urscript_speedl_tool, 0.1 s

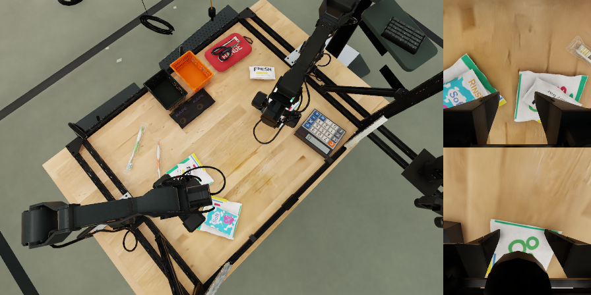R 208 871 354, 1 100 0, -85 1 53, 78. L -131 781 8, -1 100 0, -67 -1 75, 44. Camera 888, 0 97 25, 100 0 0

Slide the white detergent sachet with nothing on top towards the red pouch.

speedl(in_tool([-0.173, 0.022, 0.003, 0.00, 0.02, 0.20]), a=5) # right
rq_move(6) # right
speedl(in_tool([0.000, 0.000, 0.000, 0.00, 0.00, 0.00]), a=5) # left
rq_move(116) # left
